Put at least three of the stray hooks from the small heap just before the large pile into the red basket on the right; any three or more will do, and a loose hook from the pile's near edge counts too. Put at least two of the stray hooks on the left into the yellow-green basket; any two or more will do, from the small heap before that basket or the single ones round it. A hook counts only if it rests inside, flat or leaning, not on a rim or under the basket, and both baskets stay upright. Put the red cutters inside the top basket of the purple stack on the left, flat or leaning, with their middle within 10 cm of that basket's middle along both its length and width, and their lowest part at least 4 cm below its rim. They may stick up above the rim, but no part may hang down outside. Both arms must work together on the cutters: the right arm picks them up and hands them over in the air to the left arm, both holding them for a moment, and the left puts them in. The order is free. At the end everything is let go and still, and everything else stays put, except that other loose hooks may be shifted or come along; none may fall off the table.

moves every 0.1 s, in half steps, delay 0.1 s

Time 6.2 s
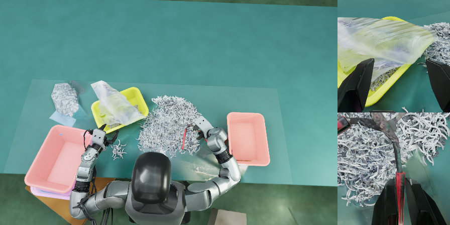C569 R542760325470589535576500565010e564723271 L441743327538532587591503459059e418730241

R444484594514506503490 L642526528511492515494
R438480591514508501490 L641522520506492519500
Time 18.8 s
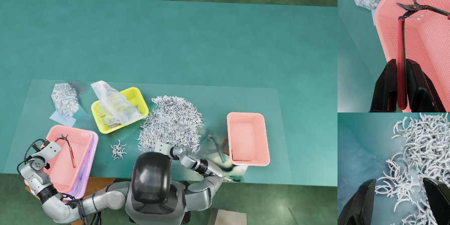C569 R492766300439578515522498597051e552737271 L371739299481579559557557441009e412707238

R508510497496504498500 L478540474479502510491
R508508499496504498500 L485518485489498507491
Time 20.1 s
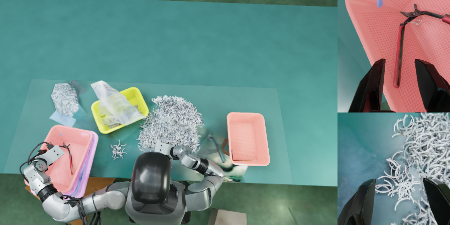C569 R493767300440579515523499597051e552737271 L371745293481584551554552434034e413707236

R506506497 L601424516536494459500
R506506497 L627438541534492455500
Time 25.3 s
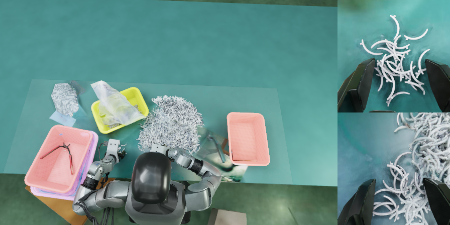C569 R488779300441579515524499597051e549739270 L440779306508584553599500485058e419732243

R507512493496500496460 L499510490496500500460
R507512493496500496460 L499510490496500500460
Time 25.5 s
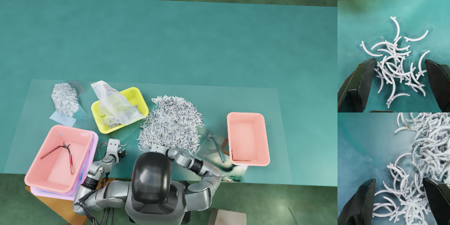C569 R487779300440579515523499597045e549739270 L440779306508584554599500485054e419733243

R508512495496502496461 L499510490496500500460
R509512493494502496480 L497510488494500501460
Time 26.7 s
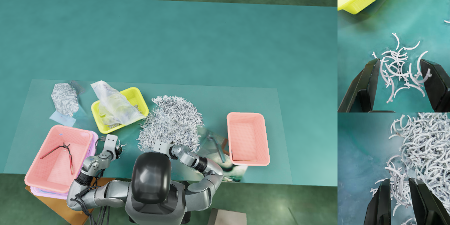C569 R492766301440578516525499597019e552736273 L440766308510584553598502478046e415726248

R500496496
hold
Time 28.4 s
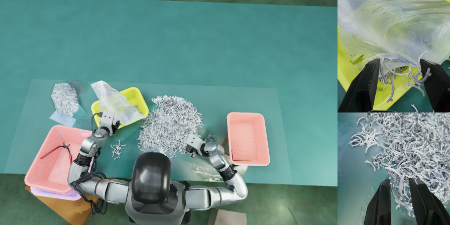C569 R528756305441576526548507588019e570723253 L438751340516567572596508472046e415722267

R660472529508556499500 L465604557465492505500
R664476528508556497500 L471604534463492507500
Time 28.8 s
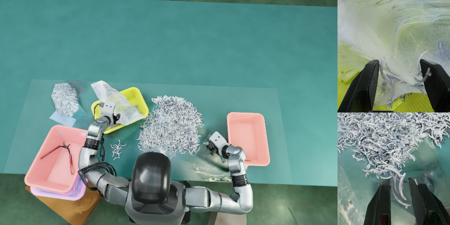C569 R554754308452575545572506569019e572720244 L435765351516578560596501473046e423723281

R671484516502558494500 L479536510487496509500
R664504512500558494500 L483512507495498508500
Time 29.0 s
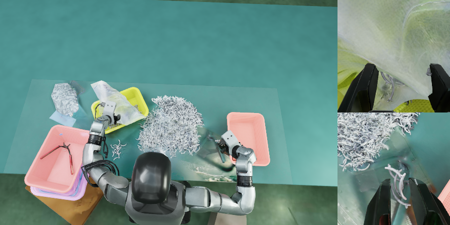C569 R571752310463576554585504552019e572718243 L433772351513583554597501475046e426724284

R656522509499556492500 L491500507
R626558503493550489500 L491492507504500504522
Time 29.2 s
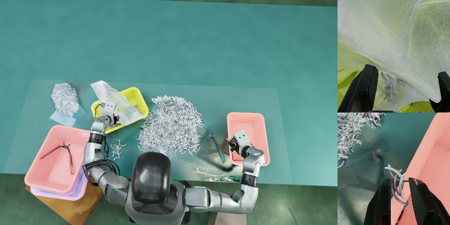C569 R581752311470575559591503542019e573718245 L433773351512584553597501475046e427724285

R603586495487546487500 L495490510504502502522
R573594492485536489500 L495488510504502502515
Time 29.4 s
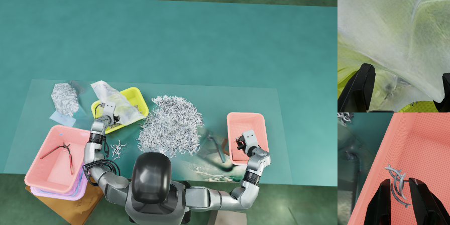C569 R590757312481577561596501529019e572719248 L433773351512584553597501475059e427724285

R561588491485530489500 L493490509
R545566490487522489500 L494468505505502506500
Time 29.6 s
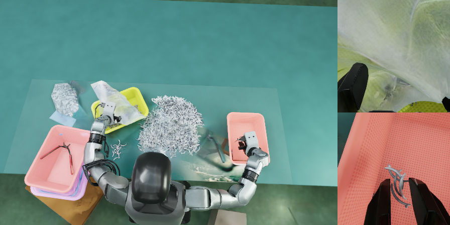C569 R595765312489579560598500519019e571722251 L433773351513584553597501475067e427724285

R533548489491516491500 L494448501507502509500
R521522490495508494500 L500408494509506509500
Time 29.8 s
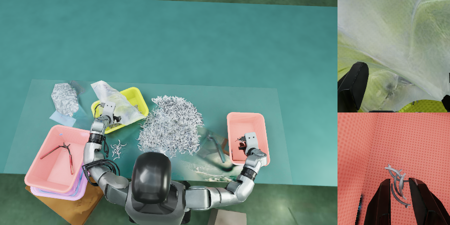C569 R598771312494581558599498513019e570724253 L432772351512584553597503474067e426723285

R512510495496504496500 L505386488511510507500
R510502495498502496522 L505380484511510507500
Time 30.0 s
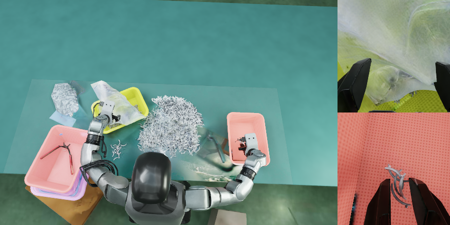C569 R599773311496582557599497511019e570724254 L432762349510583555596506472067e423720283

R508500497498502498522 L509388487511510507500
R507482493498500498514 L509418491508508505500
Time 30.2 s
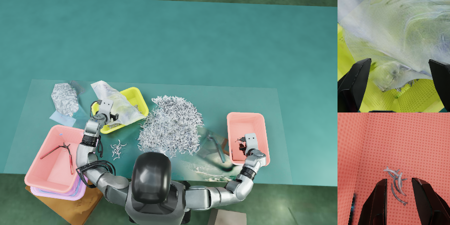C569 R600773311496582557599497511032e570724254 L432755348511582557595508470067e421717282

R507464489 L502442494506506504500
R503428484502500500500 L500468498
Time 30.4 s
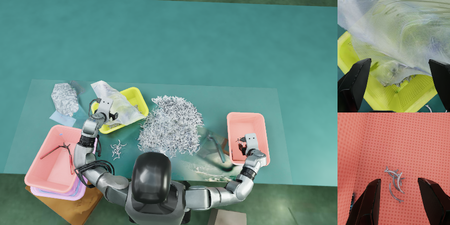C569 R600771310497583556599496511040e570723252 L433748347511581558594511467067e421714282

R501400486 L498478502
R499394486506500502500 L498484506
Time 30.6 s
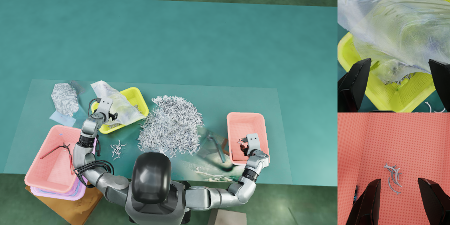C569 R601764308497582557599496512040e572720250 L433747347511581557594511467067e420714282

R497400490506500502500 L498486506
R497426492506502502500e507478489 L496486506
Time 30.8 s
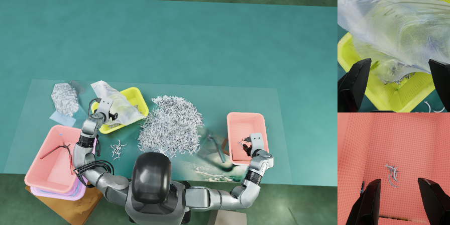C569 R600757307496582557599496512040e573717248 L434747347511581557594511466067e420714282

R500446496e502486494 L496488506e496482498
R504472496 L496488506e496484498
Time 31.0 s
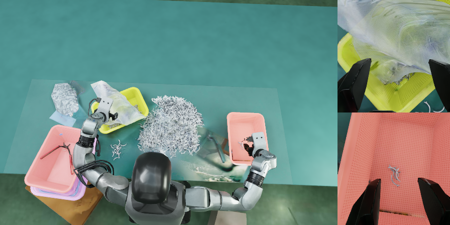C569 R599752307494581559599498512040e573715247 L434747347511581557594511466067e420713282

R508484497 L496490506
R508492497 L498494506
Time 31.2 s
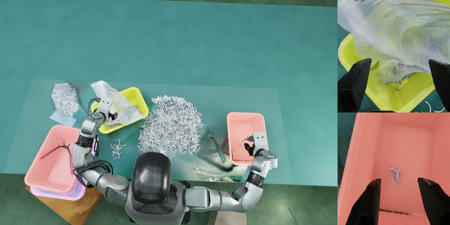C569 R599750307494580559599498512040e573715246 L433746347511581558594511466067e420712281

R508494497 L498492506
R508494497 L498492506
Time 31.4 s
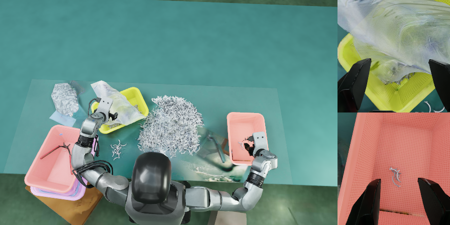C569 R599750307494580559599499512040e573715246 L433746347511581558594511466067e420712281

R508494497 L498490506
R508494497 L498490506
R508494497 L498490506
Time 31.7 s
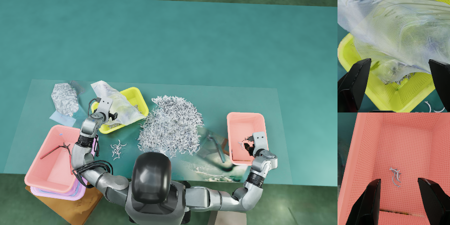C569 R599749307494580560599498512040e573715246 L433746347511581558594511466067e420712281

R508494497 L498490506
R506496499 L498490506
R506496499 L498490506
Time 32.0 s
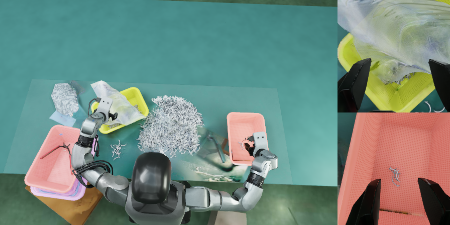C569 R599749307494580559599498512040e573715246 L433746347511581558594511466067e420712281

R506496499 L498494504
R506496499 L498496502
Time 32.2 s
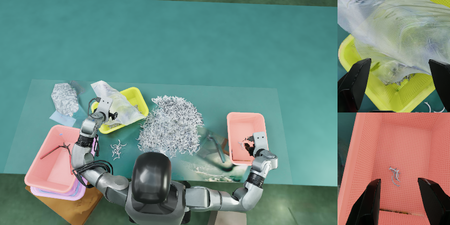C569 R599749307494580559599498512040e573715246 L433746347511580558594511467067e420712281

R506496499 L498496502
R504498498
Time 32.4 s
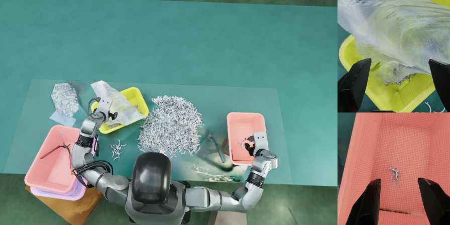C569 R599749307495580559599498512040e573715246 L433746347511580558594511467067e420712281

R504498498
hold
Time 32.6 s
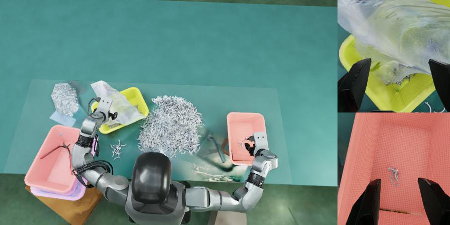C569 R599749307495580559599498511040e574715246 L433746347511580558594511467067e420712281

hold
hold
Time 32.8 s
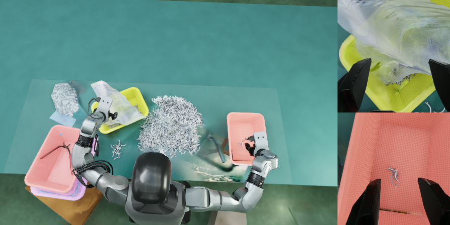C569 R599749307495580559599497511040e574715246 L433746347511580558594511467067e420712281

hold
hold
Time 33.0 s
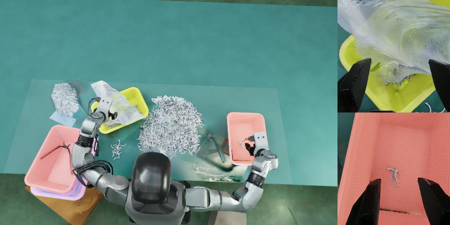C569 R600749307495580559599497511040e574714246 L433745347511580559594511467067e420712281

hold
hold
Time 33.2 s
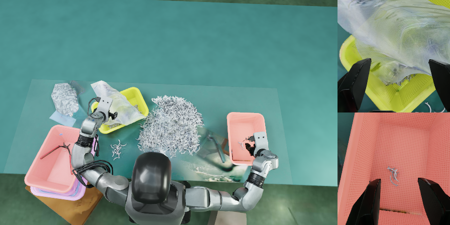C569 R600749307495580559599497511040e574714246 L433745347511580559594512467067e420712281

hold
hold
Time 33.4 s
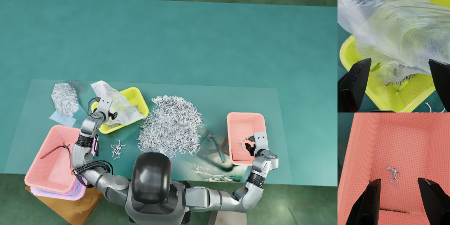C569 R600749306496580559599497511040e574714246 L433745347511580559594512467067e420712281

hold
hold
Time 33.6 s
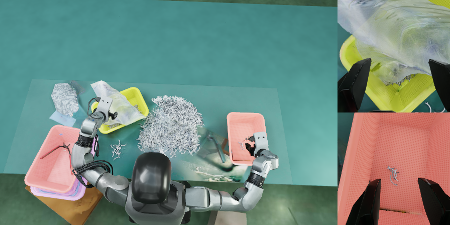C569 R600749306496580559599497511040e574714246 L433745347511580559594512467067e420712281

done
